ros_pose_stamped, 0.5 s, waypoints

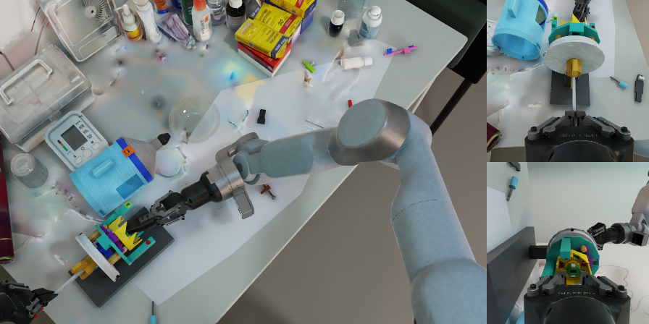R 493 34 120, 12 99 -1, 2 0 100, 22. L 471 221 125, 1 -49 -87, -99 -14 6, 4. Camera 126 24 1280, 28 -21 -94, -59 -81 0
right_pose: {position: {x: 0.4927, y: 0.0344, z: 0.1199}, orientation: {x: 0.051, y: 0.707, z: 0.704, w: 0.035}}
right_gripper: {position: 0.0216}
left_pose: {position: {x: 0.4706, y: 0.2209, z: 0.1247}, orientation: {x: 0.735, y: -0.629, z: 0.170, w: 0.188}}
left_gripper: {position: 0.0044}

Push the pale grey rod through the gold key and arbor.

right_pose: {position: {x: 0.4929, y: 0.0342, z: 0.1201}, orientation: {x: 0.052, y: 0.707, z: 0.704, w: 0.035}}
right_gripper: {position: 0.0137}
left_pose: {position: {x: 0.4737, y: 0.1985, z: 0.1250}, orientation: {x: 0.735, y: -0.629, z: 0.170, w: 0.189}}
left_gripper: {position: 0.0000}
